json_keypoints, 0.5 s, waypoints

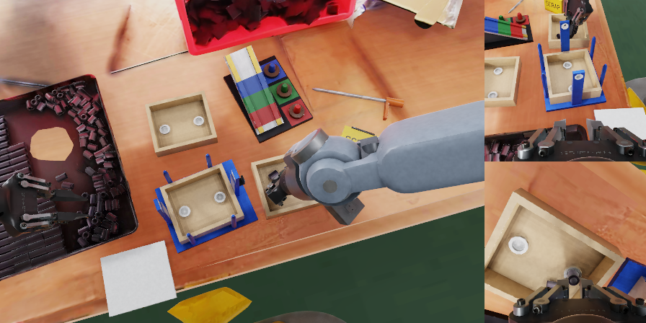R 438 -45 20, 27 17 -95, -53 85 0, 13. L 444 293 172, -2 -64 -77, -100 3 0, 26. Camera 210 80 837, 34 -9 -94, -27 -96 0
{"right": {"points": [405.1, -65.4, 133.5, 446.8, -59.1, 19.9, 429.0, -31.0, 19.8]}, "left": {"points": [447.2, 369.9, 263.8, 421.3, 293.9, 171.7, 467.6, 292.3, 171.7]}}

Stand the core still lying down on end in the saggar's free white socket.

{"right": {"points": [397.4, -79.8, 163.3, 439.1, -75.5, 49.1, 419.8, -40.4, 50.4]}, "left": {"points": [448.2, 331.6, 264.9, 422.3, 255.6, 172.9, 468.4, 254.0, 172.8]}}
